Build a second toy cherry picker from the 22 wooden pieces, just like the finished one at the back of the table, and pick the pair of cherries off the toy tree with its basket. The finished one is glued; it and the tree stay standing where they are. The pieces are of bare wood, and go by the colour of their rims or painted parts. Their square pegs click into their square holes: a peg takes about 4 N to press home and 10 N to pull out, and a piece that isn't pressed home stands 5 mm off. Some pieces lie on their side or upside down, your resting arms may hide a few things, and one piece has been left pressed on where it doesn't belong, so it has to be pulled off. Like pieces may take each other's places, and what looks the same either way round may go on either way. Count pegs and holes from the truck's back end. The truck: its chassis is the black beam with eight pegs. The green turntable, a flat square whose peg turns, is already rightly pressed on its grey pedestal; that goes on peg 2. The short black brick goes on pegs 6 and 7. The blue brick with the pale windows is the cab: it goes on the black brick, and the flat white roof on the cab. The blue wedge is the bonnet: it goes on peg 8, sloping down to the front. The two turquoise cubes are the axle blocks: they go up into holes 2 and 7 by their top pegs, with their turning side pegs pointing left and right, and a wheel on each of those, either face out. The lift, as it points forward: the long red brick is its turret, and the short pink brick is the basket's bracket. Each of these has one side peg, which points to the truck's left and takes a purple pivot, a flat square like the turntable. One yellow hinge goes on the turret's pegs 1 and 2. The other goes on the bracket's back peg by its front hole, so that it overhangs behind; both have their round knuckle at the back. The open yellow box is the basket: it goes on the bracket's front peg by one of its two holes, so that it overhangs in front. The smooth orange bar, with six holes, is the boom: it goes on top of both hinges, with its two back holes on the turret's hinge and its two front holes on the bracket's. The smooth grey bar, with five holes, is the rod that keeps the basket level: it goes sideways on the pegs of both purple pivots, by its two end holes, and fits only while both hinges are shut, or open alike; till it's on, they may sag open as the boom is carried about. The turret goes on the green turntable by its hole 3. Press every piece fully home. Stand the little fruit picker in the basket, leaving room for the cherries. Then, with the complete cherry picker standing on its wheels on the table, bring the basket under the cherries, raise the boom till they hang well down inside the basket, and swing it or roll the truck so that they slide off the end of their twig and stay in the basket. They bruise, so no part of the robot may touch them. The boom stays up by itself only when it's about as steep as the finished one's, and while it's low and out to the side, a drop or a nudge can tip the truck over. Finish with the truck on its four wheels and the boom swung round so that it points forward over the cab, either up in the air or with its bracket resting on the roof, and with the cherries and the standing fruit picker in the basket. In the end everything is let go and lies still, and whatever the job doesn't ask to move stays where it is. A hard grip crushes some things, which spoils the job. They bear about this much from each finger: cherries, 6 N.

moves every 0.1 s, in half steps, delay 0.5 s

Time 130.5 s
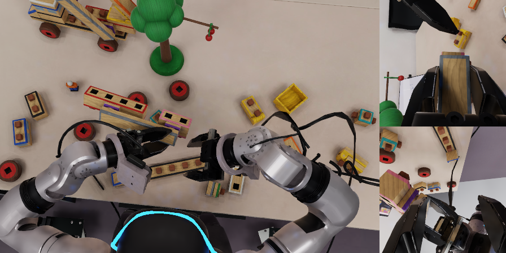C575 R499680286440579507488500401052e559656262 L491679293583545533474583451031e418679258

R531482513529504469500e494454479 L488506501524506536490
R524504524527504471500e491466489 L473508513527504531490
R517528530523504474500 L462508522531502529490
R508534521511504485500 L453506529535500525490
R505514514504506496500 L457496532534500517490
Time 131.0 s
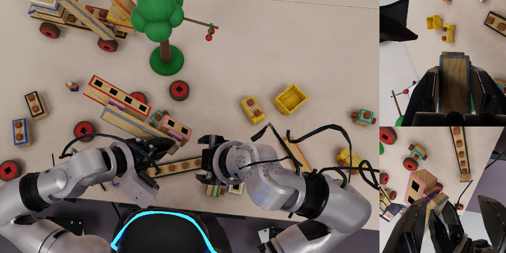C575 R505677286461588526495526404052e558646260 L491681289572562532445579471031e418672261

R505500508500508502500e503486486 L461494534529500511490
R502496504496506504500e504482481 L477488528521498504490
R502496504494506505500 L479486526518498502490
R501500506494504505500 L478488524518496502490
R501496506 L475490527519496504490e494498482
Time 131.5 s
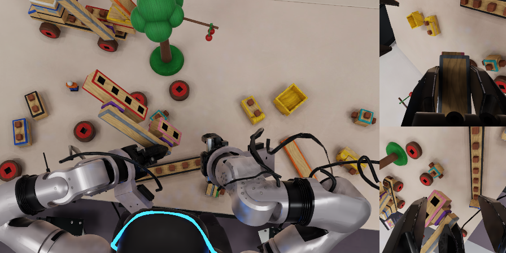C575 R508680290477588541502543410052e556641260 L484685289559570541426567491031e416667259

R501494506e502484482 L479486526518496502490e495500486
R500496504e500480482 L481486526516496502490
L477488526517494504490
R500506496 L480488524514494503490
L484488522512494501490
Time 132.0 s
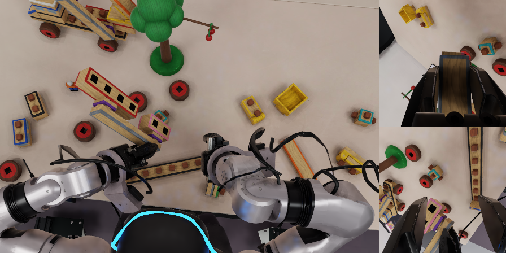C575 R508680290477589540501541409052e556639258 L480686291556569546422563501031e414665253

L490484521508494497490
L492486519506494497490
L492488517504492496490
L491490515504492496490
L492490517504492496490
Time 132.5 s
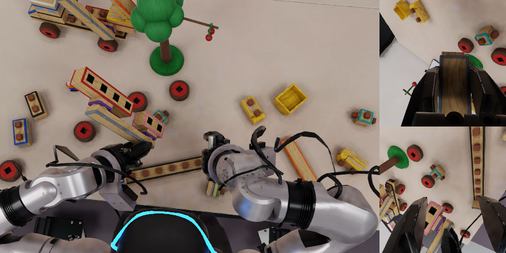C575 R508680290477589540500541409052e556638257 L477686292554567551420560507031e413665251

L493488515504494498490
L495494509
L498498502
hold
hold
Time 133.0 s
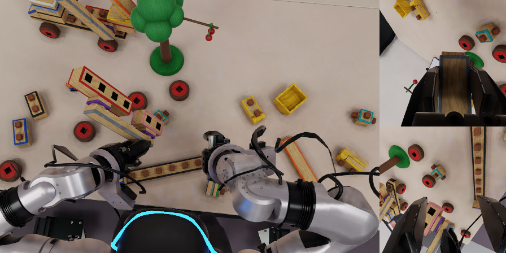C575 R508680291477588541500542409052e556637256 L477685294554566552421560507031e413664250

L481504510513504509490
L460508518528506517490
L444506528539508524490
L445494532547510525490
L443492534549510527490
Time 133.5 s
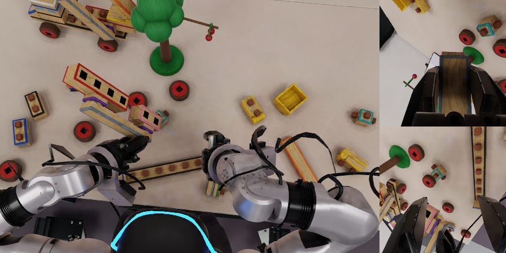C575 R508680291477588541500542409052e556637256 L476685295554565554421561506031e412665249

L441502530545510528490
L439504530543508530490
L439508528541508530490
L445510530539508532490
L449514531536506535490
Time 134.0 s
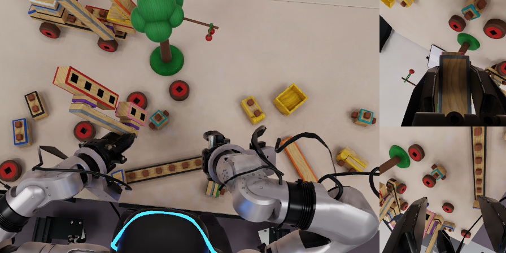C575 R508680291477588541500542409052e556637256 L466688299549558565414547522031e412672244

L472520539526506542490
L494522543517506547490
L520528542507506550490
L530536541499504548490
L534540541495504549490
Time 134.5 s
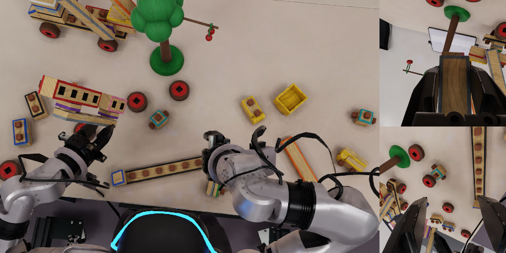C575 R508680291477588541500542409052e556637256 L454689306544545578410521538031e414682242

L534544539493502549490
L532550537493502551490
L532550537493502551490
L530546539495502551490
L526540542495502553490
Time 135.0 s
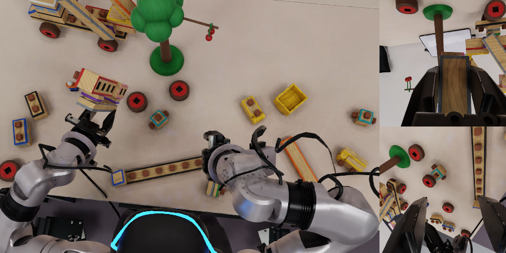C575 R508680291477588541500542409052e556637256 L458692316532550580411487544031e417681253

L526534542497502553490
L525530544499502552490e564468554
L526528544501504552490e565462548
L525526546503504552490
L535528527499512546490
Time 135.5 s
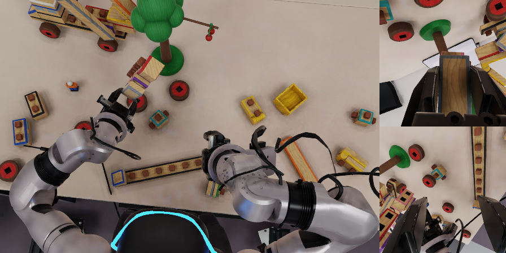C575 R508680291477588541500542409052e556637256 L466699325516561577422460548031e428678270

L531518513496518543490
L530508483493530529490e519460512
L530502461490536517490e494454503
L532504440485542508490
L545508429480546504490
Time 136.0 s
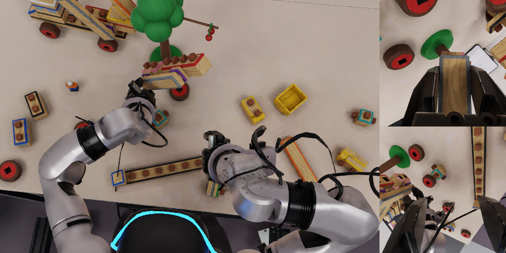C575 R508680291477588541500542409052e556637256 L474706333497566575443437553031e440672281

L541502430480546502490
L541498432482546502490
L536496440486542501490e489454493
L533496448490536501490e493454495
L526502455490530501490
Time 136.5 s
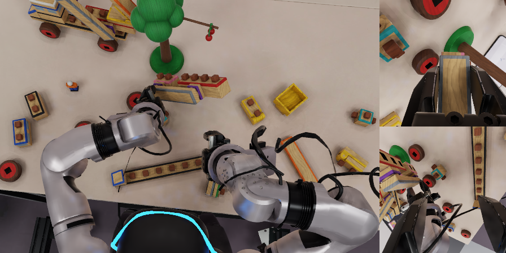C575 R508680291477588541500542409052e556637256 L479708325506574567466438571031e443665282

L517508466490520501490
L514500478496516500490
L515492484498514500490
L515492484500516500490e504472496
L515492486500514500490e504470496
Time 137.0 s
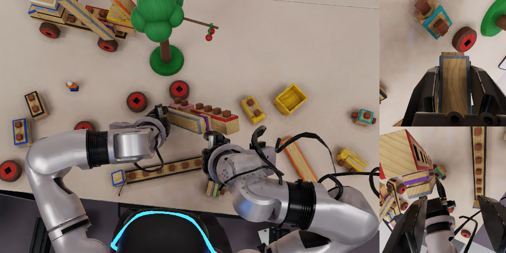C575 R508680291477588541500542409052e556637256 L485709313522582552488449585031e440658281

L511498485498512500490
L510504481496512500490
L512498483498512500490
L509494493502510500490
L508494499502506500490e504482498
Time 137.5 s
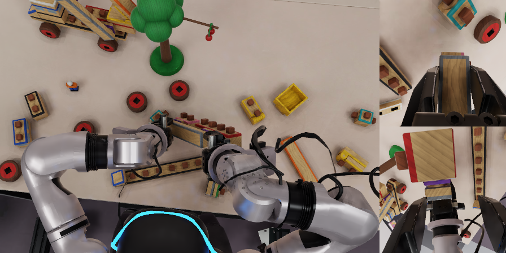C575 R508680291477588541500542409052e556637256 L488708308528584546497453588031e440656281

L506494501504504500490e504482498
L504496502
hold
L504494504
L504494504
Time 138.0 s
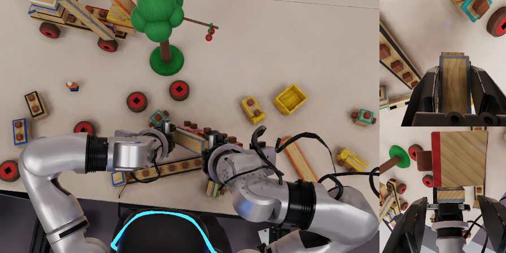C575 R508680291477588541500542409052e556637256 L489710305530586540502457590031e440653280

L502496502
hold
hold
hold
hold
